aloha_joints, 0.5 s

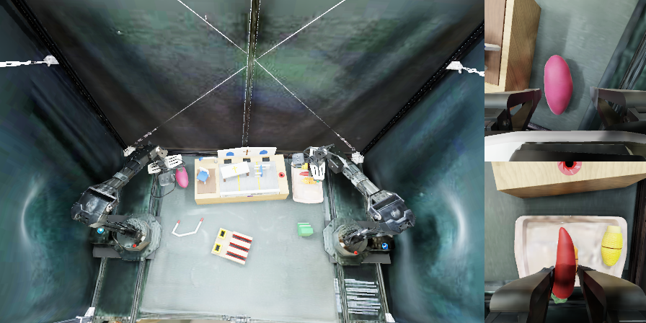R joints -64 -4 23 8 69 -65, 281 -300 138, -1 12 -99, 100 -1 -1, 22. L joints 69 -6 30 -12 67 145, 271 324 108, -10 -17 -98, -32 94 -13, 63. Camera -198 29 1249, 43 -2 -90, 2 -100 3
[1.210, -0.098, 0.518, -0.209, 1.174, 2.533, 0.97, -1.116, -0.072, 0.396, 0.143, 1.197, -1.135, 0.34]

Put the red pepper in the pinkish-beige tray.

[1.210, -0.098, 0.518, -0.208, 1.174, 2.533, 0.98, -1.206, 0.085, 0.405, 0.166, 1.036, -1.253, 0.00]
